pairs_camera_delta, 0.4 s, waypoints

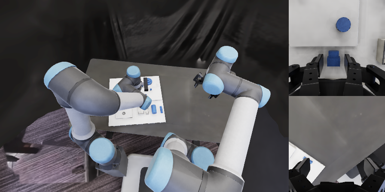R 315 -24 904, -3 48 87, 67 66 -34, 85. L -49 -1 1201, 5 48 88, 7 87 -48, 35. Camera 1080, 1 -48 -87

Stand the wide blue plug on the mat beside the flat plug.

L: position x=-10 y=-2 z=-6 rotation rx=+2.2 ry=+25.9 rz=-14.3 grip=+1
